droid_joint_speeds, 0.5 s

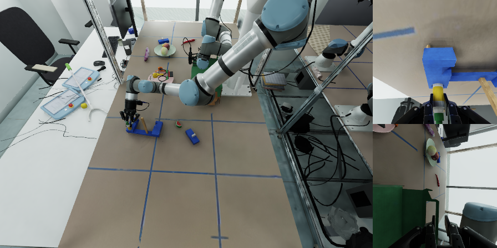R joints 15 -13 69 -170 86 75, 296 -81 245, -2 -93 -37, 2 -37 93, 25. L joints -55 -144 -42 -90 -86 62, 787 510 81, 12 70 -70, -98 18 1, 26. Camera 388 1115 996, 1 -56 -83, -100 -3 1

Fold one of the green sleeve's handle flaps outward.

[0.09, -0.16, 0.67, 0.07, 0.09, -0.51, 0.63, 0.00, 0.00, 0.00, 0.00, 0.00, 0.00, 1.00]
